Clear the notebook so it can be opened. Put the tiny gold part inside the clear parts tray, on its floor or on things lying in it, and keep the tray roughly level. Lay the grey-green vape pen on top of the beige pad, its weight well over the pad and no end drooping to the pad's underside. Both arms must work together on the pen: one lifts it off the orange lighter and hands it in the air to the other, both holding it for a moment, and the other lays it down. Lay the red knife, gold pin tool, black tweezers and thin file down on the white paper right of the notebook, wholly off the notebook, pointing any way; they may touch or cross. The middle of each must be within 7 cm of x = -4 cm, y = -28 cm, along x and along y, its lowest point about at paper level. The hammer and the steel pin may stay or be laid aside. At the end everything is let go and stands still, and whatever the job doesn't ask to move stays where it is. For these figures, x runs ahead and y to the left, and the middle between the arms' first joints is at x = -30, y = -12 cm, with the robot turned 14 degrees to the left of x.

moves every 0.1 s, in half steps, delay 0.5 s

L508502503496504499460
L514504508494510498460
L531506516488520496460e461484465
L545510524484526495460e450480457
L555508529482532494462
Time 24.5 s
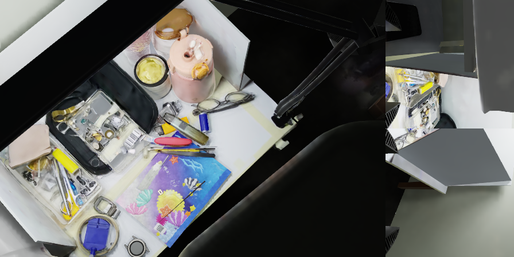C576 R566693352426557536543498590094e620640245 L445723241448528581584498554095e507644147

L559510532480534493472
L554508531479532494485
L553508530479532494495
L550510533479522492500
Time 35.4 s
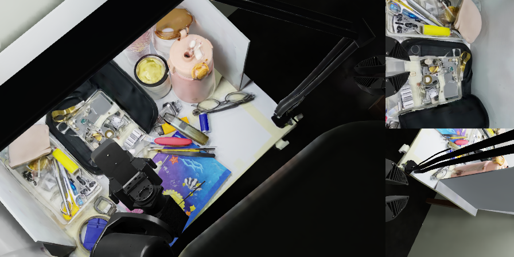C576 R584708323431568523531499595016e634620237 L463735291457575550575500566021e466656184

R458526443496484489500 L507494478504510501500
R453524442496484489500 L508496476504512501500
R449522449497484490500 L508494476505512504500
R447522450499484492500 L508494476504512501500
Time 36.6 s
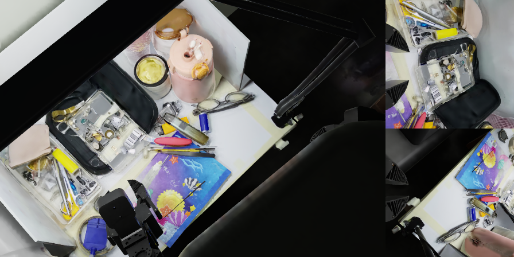C576 R562725292445583499499500600016e637618242 L466733275469569565589498545041e456649166

R429518474502478494500 L509496474504512501500
R428518476501478496500 L508494476504512501500
R428518473501478496500 L508496473503512502500
R431520478501478496500 L508494476503512502500
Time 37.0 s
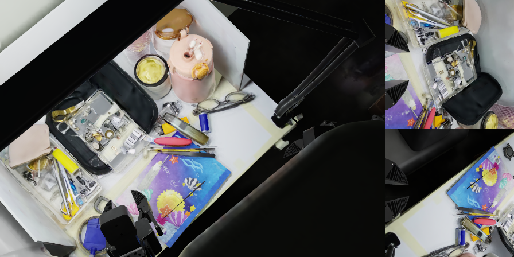C576 R549729286450586492484500599016e634626248 L468732270473568569593499537041e453645162

R429518478500478497500 L510496477504510501500
R429518484502478497500 L508494476504510501500
R428518483501478498500 L508498476503510502500
R426520484501480498500 L506498479503510502500
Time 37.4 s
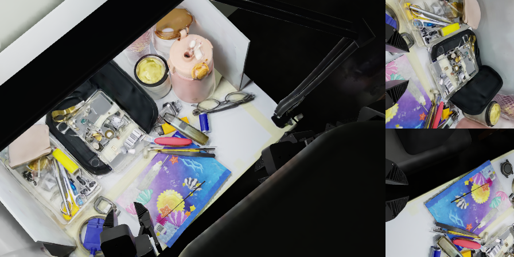C576 R536733281456589486468500595016e628636255 L469732265479566572596499529041e451642158

R430520490501480498500 L506498482503510500500
R458510493500488500500 L501498488
R465510496502490501500 L500498493
R463512492501488498500 L502498494502504501500e506498489
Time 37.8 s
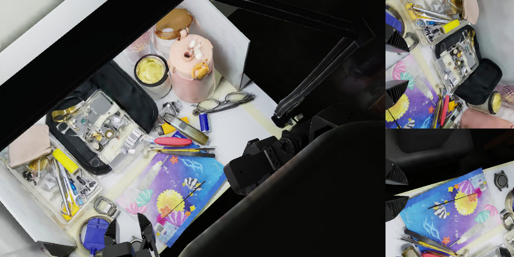C576 R522737277461590479453501589016e618645262 L471731260484563576598500521041e449639155

R458510493501488498500 L503498492
R466508495501490498500 L499498494502502501500
R475508496500492500500 L500496497
R480506497500494500500 L500498497
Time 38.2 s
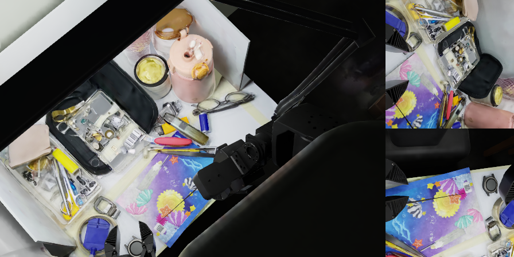C576 R512740275464590476445500583016e608651266 L471731257487563577599500517041e448637153

R485504496 L501498498500502500500
R485502496500496500500 L501498498
R488504499
R488504499502496501500 L502496501503502500500
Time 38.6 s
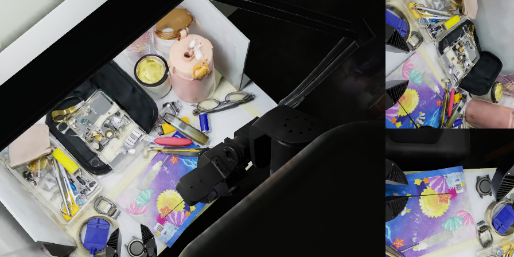C576 R505742274466590474439500579016e602654269 L472731256488562577599500515041e449636151

R490504497 L502496501
R488504499500496500500 L500500497
R490502500e491502518
R494500501e496500515
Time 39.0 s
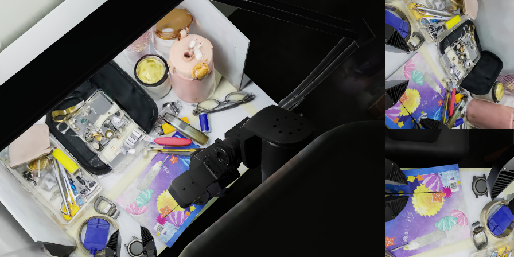C576 R502743273467590473437501578016e599655270 L472731255489562577599500514041e449636151

hold
hold
hold
R497504498
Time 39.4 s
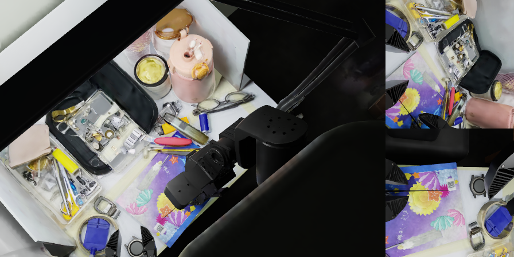C576 R500743273468590472435500576016e597655271 L472730255489562578599500514041e449636151

R496508495
R493514492
R492520491
R495518494
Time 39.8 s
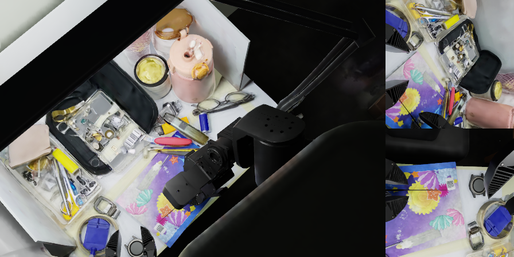C576 R500743273468590472435500576016e597655272 L472730255489562578599500513041e449636151

R498516496
R498512499
R498508499e496500515
R498504499e498500513
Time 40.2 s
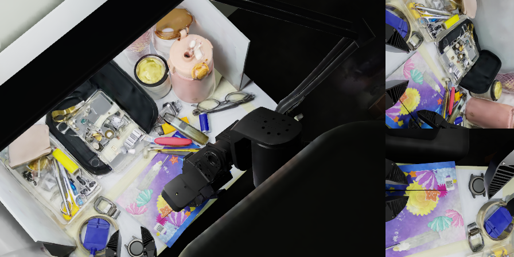C576 R499746272468590472435500576016e595656272 L472730255490562578599500513041e449636151

hold
R502502501501500498484
R502502501501500498484
R502502501501500498490
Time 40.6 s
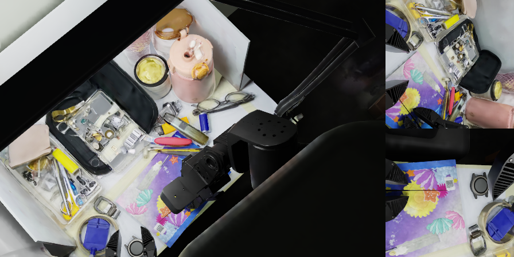C576 R498748271467590472435500576016e594656272 L472730255490562578599500513041e449636151

R502502504
R505488506
R510476507
R506468505
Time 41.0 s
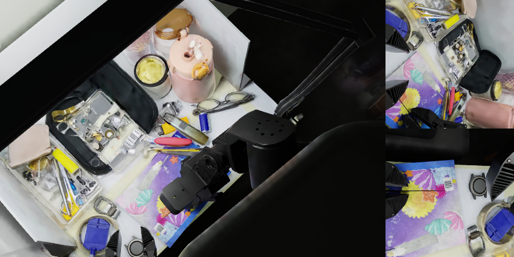C576 R498748271468590472435500576001e594656273 L472730255490562578599500513041e449636151

R506466502
R503478500
R500492497
R501498496e504498508
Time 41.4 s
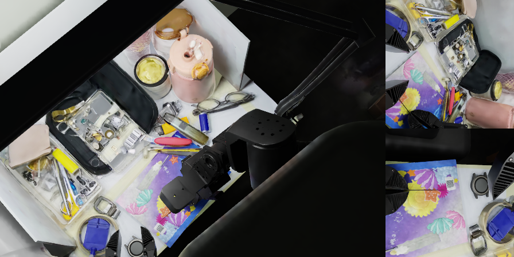C576 R499746273469591473435500576001e595656273 L472730255490562578599500513041e449636151

R500498497
R497496498
R495496496
R498496496
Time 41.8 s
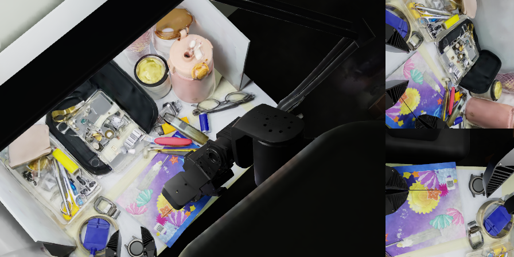C576 R500742273468591473435500576001e597655274 L472730255490562578599500513041e449636151

hold
hold
hold
hold
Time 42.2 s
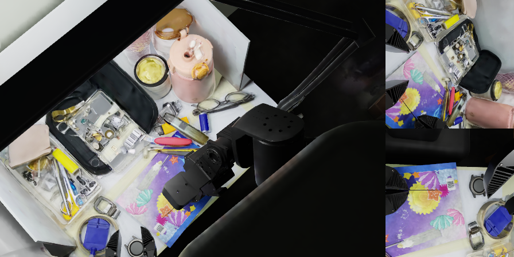C576 R500742273469591472435500576001e597655275 L472730255490562578599500513041e449636151

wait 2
R504500505500506500499
R507500510500512500499
R517498520500524500499
R524496528499532502499
R531496531499536502499
R532496534500538500499
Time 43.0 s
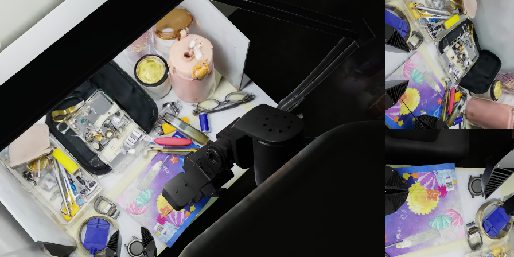C576 R500742273468591472435500576001e598655274 L472730255490562578599500513041e449636151

R532496534500540500499
R532496534500540500499
R533498535500540500499
R532498537500540500499
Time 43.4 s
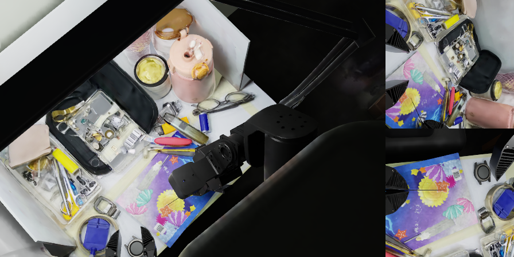C576 R505742279463591480453500588001e602654269 L472730255490562578599500513041e449636151

R538500539498540499499e513490470
R542500544498538499499e513490477
R549502552500538500499
R550504553500540500499
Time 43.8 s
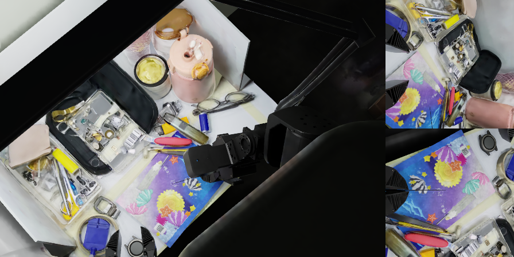C576 R511741286458591492480500598001e606652260 L472730255490562578599500513041e449636151

R553508553501540498499
R552506554500540500499e506492485
R551508549500538500499e510494497
R551510551501534498499
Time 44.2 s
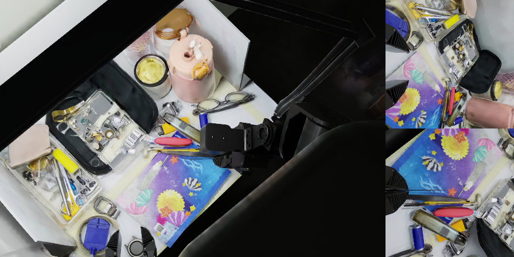C576 R519741295458591503508500600001e607650253 L472730255490562578599500513041e449636151

R533522533500524500499
R524532521501514498499
R511534508500506500499e508502526
R504530505e515502536
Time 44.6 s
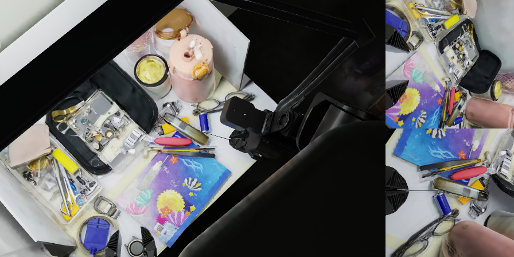C576 R529742306460591515536500593001e607649247 L472730255490562578599500513041e449636151

R505520504
R500512500
R500506500501500498514
R500502500501500498509e515498524
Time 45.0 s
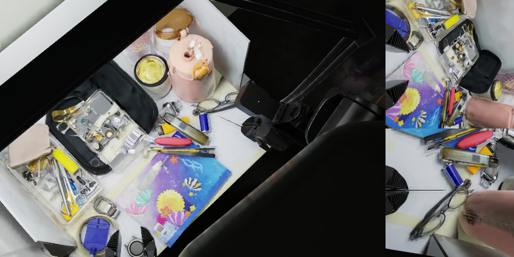C576 R533747310462590520547501588001e607649247 L472730255490562578599500513041e449636151

R499488502500500500506e522494527
R502474504
R497470500
R500472500
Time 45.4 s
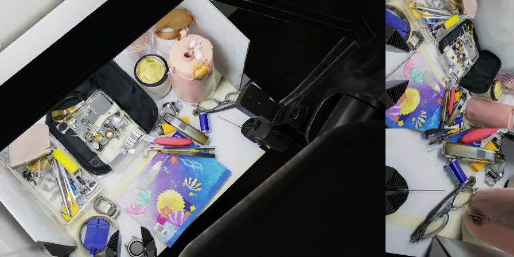C576 R534750310462591520547500588003e609649251 L472730255490562578599500513041e449636151

R502482501
R502494501e507496510
Re507498510
hold
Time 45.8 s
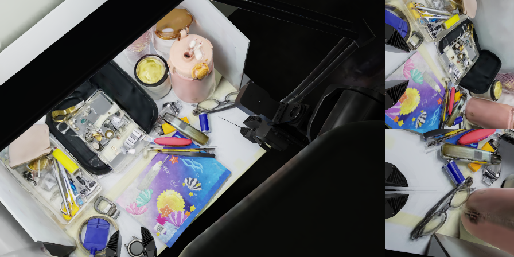C576 R534747311462591520547500589009e611648254 L472730255490562578599500513041e449636151

hold
hold
hold
R491494496500496500507
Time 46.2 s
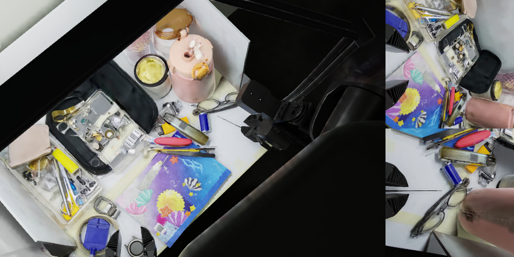C576 R534744310462591520547500588009e613648254 L472730255490562578599500513041e449636151

R484490491500492500507
R464482478500482500505
R451480468500474500500
R441486463500470503500
R448494466500472500500
R459500471500478500500
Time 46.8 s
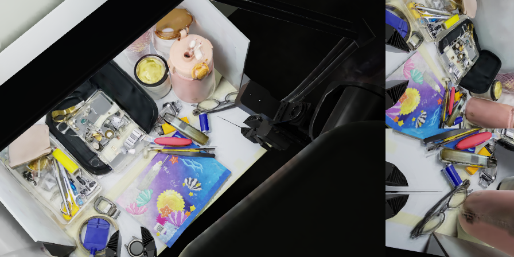C576 R533743309462591519544500590014e613648256 L472730255490562578599500513041e449636151

R468502479500482500500
R474504481500484500500
R478504486500488500500
R482504487500490500500
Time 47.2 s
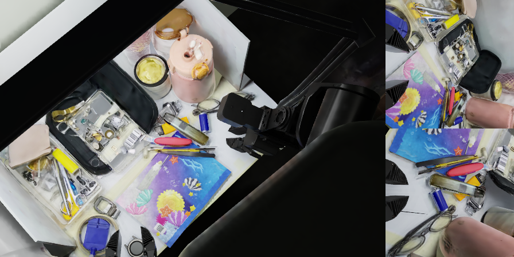C576 R524741303459591512529500596015e613648261 L472730255490562578599500513041e449636151

R487502490500492500500
R490502493500494500500
R492502494501494498500
R492502494501494498500
